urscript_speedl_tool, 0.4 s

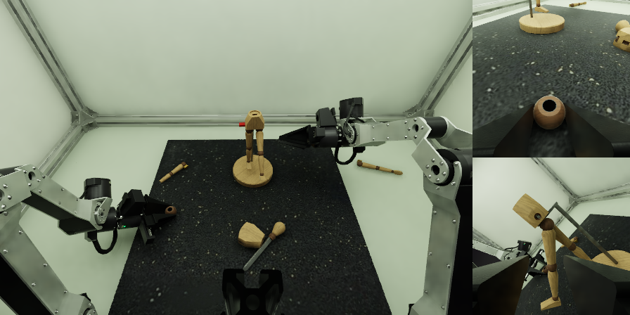R 116 423 485, -99 8 6, 10 76 64, 38. L -203 577 359, 74 52 43, 50 1 -86, 31. Camera 591, -2 71 70, 100 3 0

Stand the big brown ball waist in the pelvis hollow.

speedl(in_tool([0.009, 0.001, 0.004, -0.01, -0.02, -0.12]), a=5) # right
rq_move(31) # right
speedl(in_tool([0.026, -0.002, -0.015, 0.00, 0.00, 0.00]), a=5) # left
rq_move(190) # left
